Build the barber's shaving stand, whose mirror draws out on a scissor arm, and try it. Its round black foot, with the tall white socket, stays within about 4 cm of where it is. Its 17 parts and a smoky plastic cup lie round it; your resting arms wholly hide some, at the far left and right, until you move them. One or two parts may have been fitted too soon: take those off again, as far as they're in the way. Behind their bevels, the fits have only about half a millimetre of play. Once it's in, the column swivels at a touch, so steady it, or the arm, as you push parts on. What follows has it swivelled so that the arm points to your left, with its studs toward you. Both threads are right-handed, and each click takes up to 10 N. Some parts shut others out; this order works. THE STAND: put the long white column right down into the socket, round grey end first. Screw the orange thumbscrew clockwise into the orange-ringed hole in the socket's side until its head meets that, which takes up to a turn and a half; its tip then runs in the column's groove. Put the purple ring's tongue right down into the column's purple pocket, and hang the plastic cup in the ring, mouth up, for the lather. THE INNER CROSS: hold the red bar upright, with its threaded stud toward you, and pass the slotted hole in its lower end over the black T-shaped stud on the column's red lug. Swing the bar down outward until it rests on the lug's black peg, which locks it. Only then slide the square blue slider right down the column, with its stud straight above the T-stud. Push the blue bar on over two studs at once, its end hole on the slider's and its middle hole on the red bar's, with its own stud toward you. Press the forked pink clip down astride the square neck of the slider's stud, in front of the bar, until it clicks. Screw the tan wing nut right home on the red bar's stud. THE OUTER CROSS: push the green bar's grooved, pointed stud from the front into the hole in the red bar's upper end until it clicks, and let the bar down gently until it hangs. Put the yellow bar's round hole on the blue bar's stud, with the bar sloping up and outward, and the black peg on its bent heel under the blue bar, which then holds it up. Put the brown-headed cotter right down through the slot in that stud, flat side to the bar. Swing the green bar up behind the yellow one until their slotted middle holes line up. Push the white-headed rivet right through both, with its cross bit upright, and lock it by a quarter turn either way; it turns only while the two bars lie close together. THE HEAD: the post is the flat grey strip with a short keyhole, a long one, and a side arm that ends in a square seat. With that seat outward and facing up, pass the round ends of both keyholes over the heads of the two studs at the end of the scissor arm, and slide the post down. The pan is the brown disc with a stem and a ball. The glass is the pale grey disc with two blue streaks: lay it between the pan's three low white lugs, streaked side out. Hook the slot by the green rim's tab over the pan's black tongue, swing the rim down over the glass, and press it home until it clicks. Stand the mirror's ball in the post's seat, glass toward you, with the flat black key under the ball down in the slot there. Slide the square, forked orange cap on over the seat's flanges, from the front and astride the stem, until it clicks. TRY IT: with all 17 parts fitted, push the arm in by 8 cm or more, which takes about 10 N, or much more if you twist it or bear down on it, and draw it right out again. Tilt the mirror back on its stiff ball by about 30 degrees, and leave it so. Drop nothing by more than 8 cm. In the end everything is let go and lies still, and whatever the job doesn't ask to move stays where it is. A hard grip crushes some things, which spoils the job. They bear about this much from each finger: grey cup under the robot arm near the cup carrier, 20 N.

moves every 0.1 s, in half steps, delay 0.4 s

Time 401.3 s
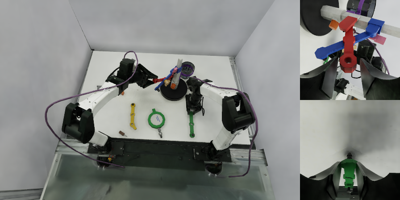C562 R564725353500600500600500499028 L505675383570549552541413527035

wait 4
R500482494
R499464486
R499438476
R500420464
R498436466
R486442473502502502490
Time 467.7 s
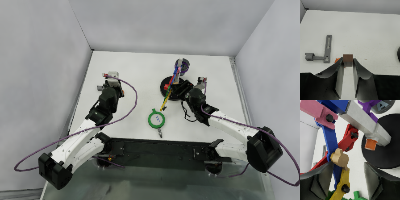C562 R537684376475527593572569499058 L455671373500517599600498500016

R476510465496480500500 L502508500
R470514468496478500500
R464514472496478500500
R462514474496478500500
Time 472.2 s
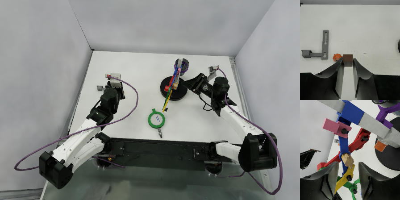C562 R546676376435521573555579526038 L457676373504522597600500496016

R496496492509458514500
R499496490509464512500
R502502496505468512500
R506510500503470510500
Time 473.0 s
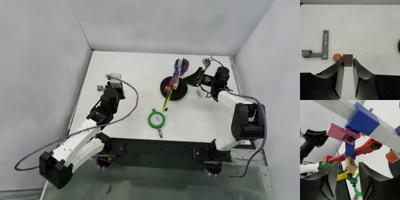C562 R544676382408506539526583549038 L457676373504522597600500496016

R508500494498494502500
R508504496496496502500
R508506496
R506508498
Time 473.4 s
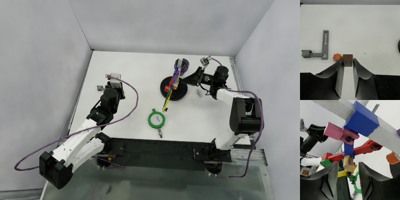C562 R544677382405503532520583552038 L457676373504522597600500496016

R502508500
R500508500
R500506500
hold
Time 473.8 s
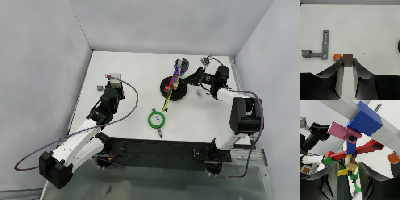C562 R545676382405502530519583553038 L457676373504522597600500496016

hold
hold
R486502505
R472502508
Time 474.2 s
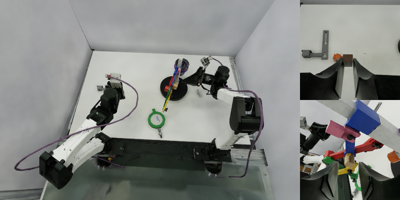C562 R545677382405502530518584552038 L457676373504522597600500496016

R459502512
R453500517
R455496519
R471492518502506500500
R477490517504506500500
R477490517504506500500
R475490515504504500500
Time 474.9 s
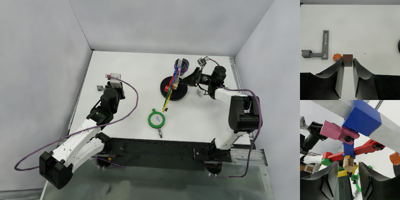C562 R541678382404503528517585550038 L457676373504522597600500496016

R473490516
R473490516
R473490518
R479490515
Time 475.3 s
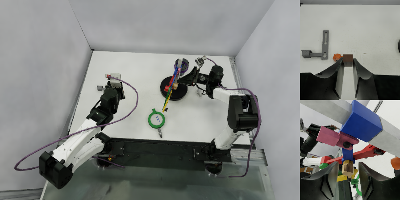C562 R538679383404503529518585550038 L457676373504522597600500496016

R485490513
R489490511
R490490509
R490490509
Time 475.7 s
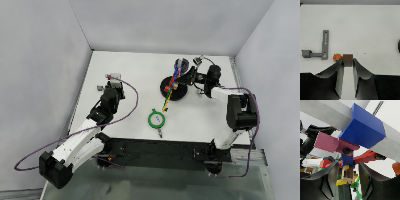C562 R535679384404503529518585550038 L457676373504522597600500496016

R490490507
R494494504
R498496502
hold
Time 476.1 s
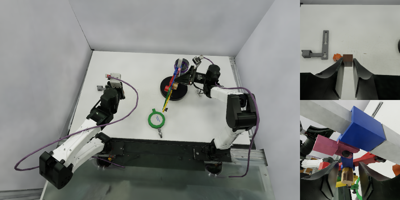C562 R535678385404503529518585550038 L457676373504522597600500496016

R500500500500500500461
R500500500500500500461
R500500500500500500474
R502502500500500500481
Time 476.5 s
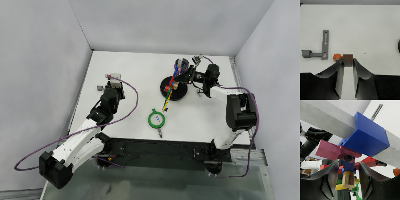C562 R534678386405503530519584551038 L457676373504522597600500496016

R502500500500500500481
R502502500500500500481
hold
hold
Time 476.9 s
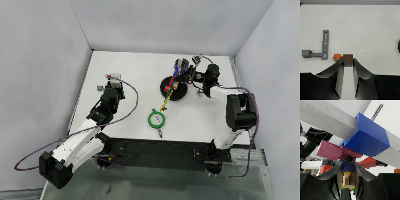C562 R533677386405503530518584550020 L457676373504522597600500496016

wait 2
R498500500500502500490
R498500500500506500490
R494500502500510500490
R494500504500516500490
R492500504500522502490
R490500507502528502490
R488500509500532500490
R488500509500534500490
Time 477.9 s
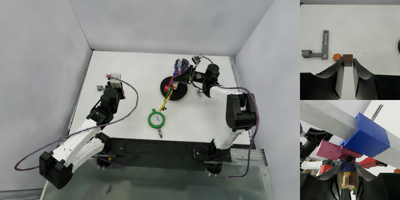C562 R533677386405503530519584550020 L457676373504522597600500496016

R489500511500534500490
R489500511500534500490
R491500511500534500490
R493500510500532500490
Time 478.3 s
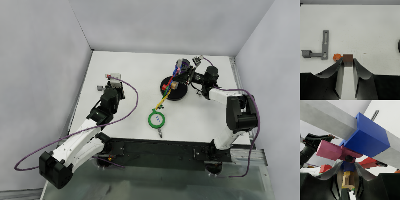C562 R532677386408502539523585548020 L457676373504522597600500496016

R492500508502530500490
R494500508502526500490
R496500508502524500490
R496500506502522500490
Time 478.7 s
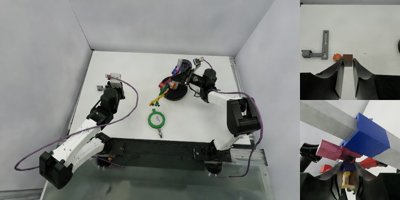C562 R530677388414503551529585544020 L457676373504522597600500496016

R498500504502518500490
R500502504502514500490
R502502500502510500490
R504502500502510500490
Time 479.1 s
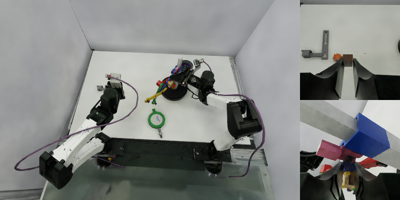C562 R529677389419503559533585541020 L457676373504522597600500496016

R504502500502508500490
R504502500502508500490
R504502498502508500490
R504502498502508500490
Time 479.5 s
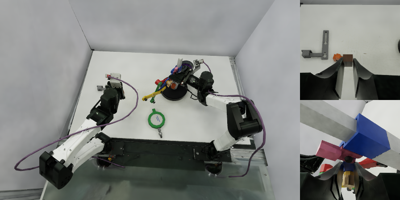C562 R528677389421503561535585540020 L457676373504522597600500496016

R504502498502508500490
R504502498502508500490
R504502498502508498490
R502502500502510500490
R502502502502512500490
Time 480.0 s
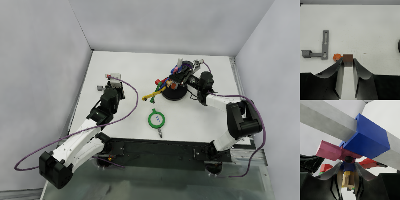C562 R528677389421503562535585540020 L457676373504522597600500496016

R500502504502518500490
R498500506500522500490
R498500508500526500490
R496500508500528500490
R496500508500528500490
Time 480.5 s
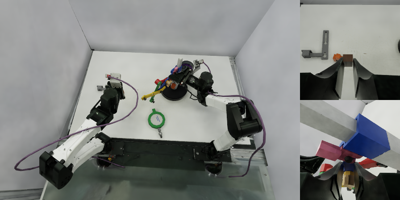C562 R528677390422503563535585540020 L457676373504522597600500496016

R498500508500530500490
R498500508500528500490
R498500508500528502490
R500500506500524502490
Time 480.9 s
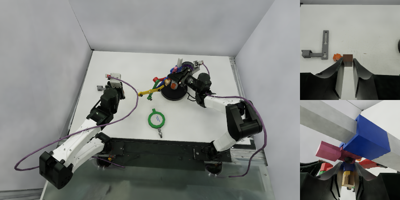C562 R527677391428503570539585536020 L457676373504522597600500496016

R500500504500524502490
R502500502500520502490
R502500502500518502490
R504500498500512502490
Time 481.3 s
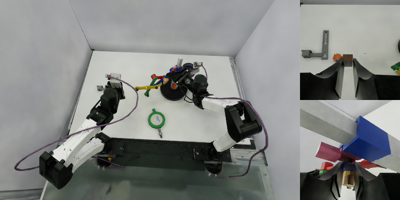C562 R525677393437503578543585531020 L457676373504522597600500496016

R504500496500510500490
R504500496500506500490
R504502494
R504502494
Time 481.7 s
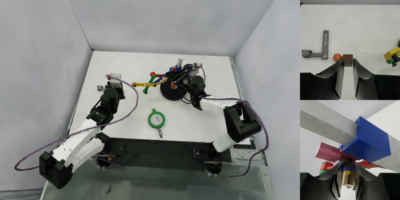C562 R525677395444503583545585528020 L457676373504522597600500496016

R504502494
R504502494
R504502494
R504500494
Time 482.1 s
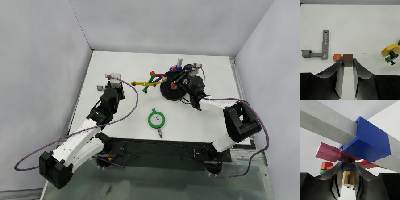C562 R525677395446503584546585527020 L457676373504522597600500496016

R504500496
hold
hold
hold
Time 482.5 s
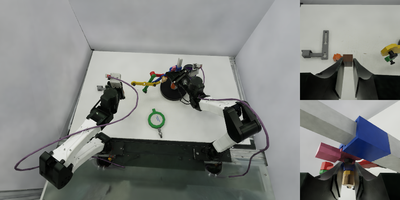C562 R525677395447502585546585526020 L457676373504522597600500496016

hold
R500500500500502500490
R500500502500504500490
R498500504500510500490
R498500508500514500490
R499500510500518502490
R499500512500520502490
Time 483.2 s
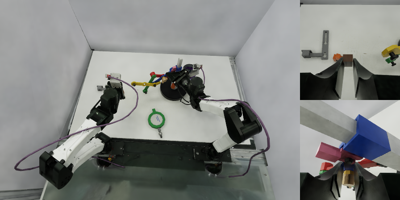C562 R525677394447503585546585526020 L457676373504522597600500496016

R497500514500522502490
R497500516500522500490
R497500518500522500490
R495500520500522500490
